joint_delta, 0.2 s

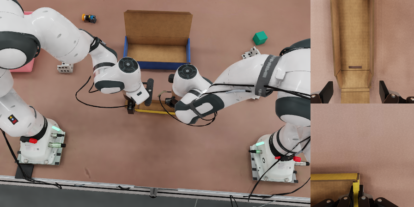R joints 95 19 -24 -142 23 159 53, 172 -91 21, 0 -1 -100, -1 -100 1, 10. L joints -42 15 -23 -148 15 160 14, 174 125 27, -2 0 -100, -100 2 2, 75. Camera -302 3 1166, 39 1 -92, 7 -100 2

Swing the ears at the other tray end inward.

R500500500500500500500490 L474519527511536513465501
